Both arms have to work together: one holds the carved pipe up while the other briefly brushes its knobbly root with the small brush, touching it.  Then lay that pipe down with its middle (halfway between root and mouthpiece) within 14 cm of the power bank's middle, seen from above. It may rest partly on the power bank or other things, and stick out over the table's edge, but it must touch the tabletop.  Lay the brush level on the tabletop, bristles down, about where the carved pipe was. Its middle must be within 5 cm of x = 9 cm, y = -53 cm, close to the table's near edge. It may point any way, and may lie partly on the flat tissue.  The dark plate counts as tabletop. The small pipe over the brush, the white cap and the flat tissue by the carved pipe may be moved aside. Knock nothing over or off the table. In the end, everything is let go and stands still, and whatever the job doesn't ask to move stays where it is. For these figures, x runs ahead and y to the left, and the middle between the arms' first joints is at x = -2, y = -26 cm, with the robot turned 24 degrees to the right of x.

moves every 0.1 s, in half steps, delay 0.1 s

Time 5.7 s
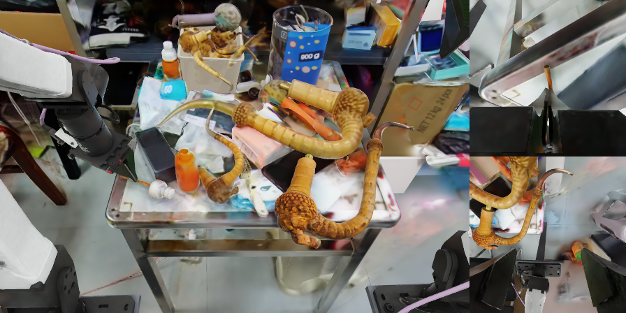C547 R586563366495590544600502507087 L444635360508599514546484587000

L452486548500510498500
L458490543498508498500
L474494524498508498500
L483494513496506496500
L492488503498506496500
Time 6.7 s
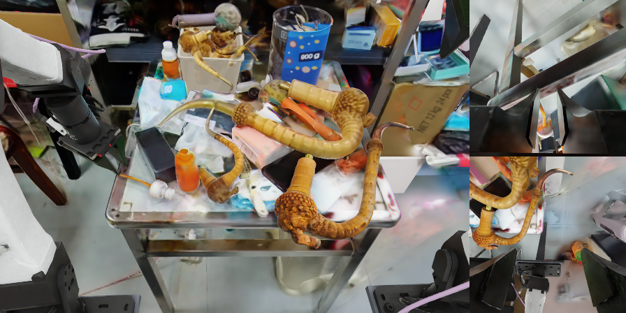C547 R586563366495590544600502507087 L435637368507599514549484586023

L496484504
L498484502
L500488498
L503494494
L502496496
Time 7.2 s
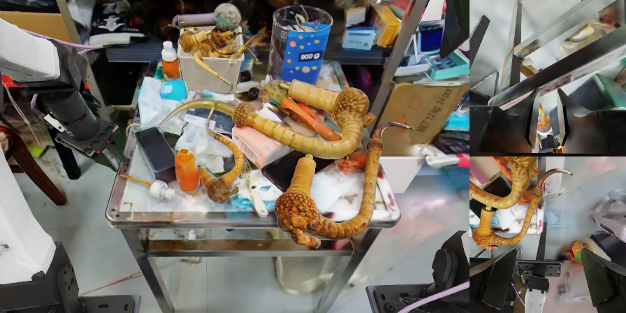C547 R586563366495590544600502507087 L435636369508599514550484585023

L502496500
L500496502
hold
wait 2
L497500490498492502505
L494500477496484504505
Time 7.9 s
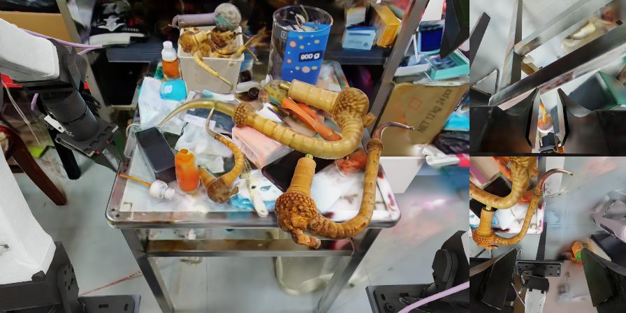C547 R586563366495590544600502507087 L435635369509599513550484585024

L507504464494478503500
L522506454492476505500
L536506453492480505500
L539504463495486508500
L537506471497490508500
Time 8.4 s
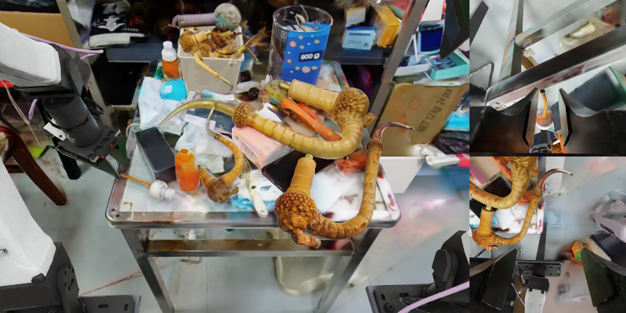C547 R586563366495590544600502507087 L439635364509599511542486589027

L526506474497492508500
L518506479499492508500
L514506481499492508493
L512506481499494508493
L512506483501494508494
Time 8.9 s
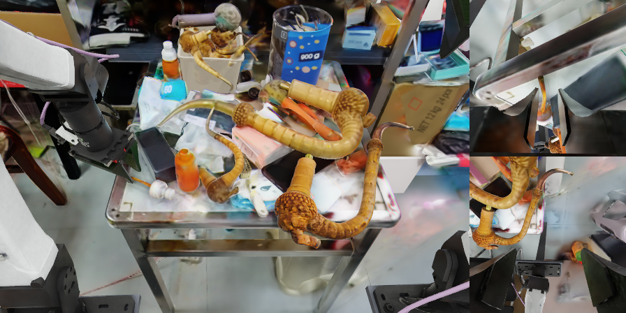C547 R586563366495590544600502507087 L445635362509599510541487590023

L512508483501496508500
L510508483501496508500
L503506488501496508486
L499506492503496508486
L495504492503496508493
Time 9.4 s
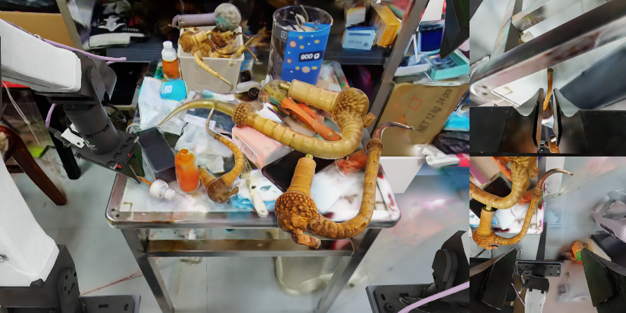C547 R586563366495590544600502507087 L448636360509599508541488591011

L495504493503496508500
L495504493503496508500
L495504493503496508500
L496504496503498508491
L496506500503498506491
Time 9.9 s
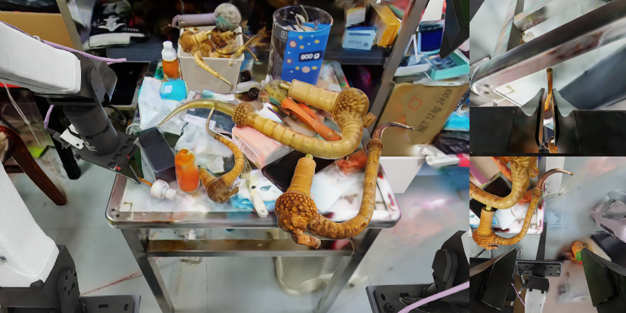C547 R586563366495590544600502507087 L447636359508599509539489591009

L496506500
L496506500
L496506498
L496506500
L496506498
L496506498
L494498495500508502491
L493488493500516500491
L482484496500524500491
